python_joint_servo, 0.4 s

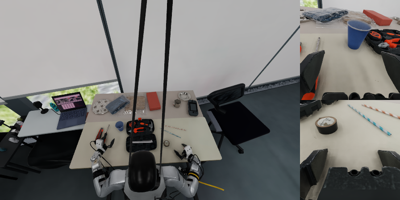R joints 18 -37 -27 14 25 -7 64, 218 -279 10, 77 52 -38, 54 -84 -5, 82. L joints 4 36 28 0 -36 17 -43, 305 277 84, 92 -36 -17, -33 -93 14, 82. Camera -110 -23 994, 66 -5 -75, -7 -100 0
right.servo_j([0.310, -0.640, -0.470, 0.242, 0.433, -0.115, 1.122])
right.gripper.move(0.082)
left.servo_j([0.062, 0.624, 0.491, -0.006, -0.625, 0.298, -0.754])
left.gripper.move(0.082)

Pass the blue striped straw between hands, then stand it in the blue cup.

right.servo_j([0.217, -0.813, -0.403, 0.146, 0.387, 0.117, 1.098])
right.gripper.move(0.027)
